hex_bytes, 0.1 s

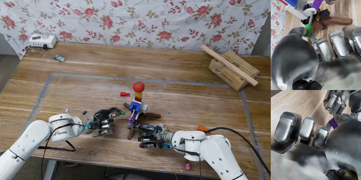R -25 782 396, -93 0 38, -11 -95 -27, 13, tips 34 -147 241, 32 -170 241, 29 -143 144, 51 -138 138, 63 -148 117. L -67 796 477, 92 1 38, -2 100 2, 12, tips -38 158 226, -39 182 227, -14 157 133, 6 159 130, 23 168 117. Camera 891, 0 80 60, 100 0 0

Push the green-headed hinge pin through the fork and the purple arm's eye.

800800800800800800FFF8008008008008008008008008008008008008008008008177FE814800800800FFF800800800800800800800800800800800800800800800
